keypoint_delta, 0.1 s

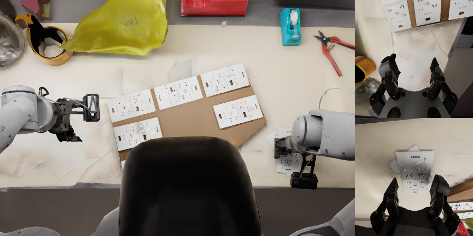R 334 1302 148, -1 100 -9, -100 0 7, 86. L -277 1203 213, 32 95 5, 10 2 -99, 83. Camera 1316, 0 98 19, 100 0 0

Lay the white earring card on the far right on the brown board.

R499502500494501501506501502 L500500500500500496499500505
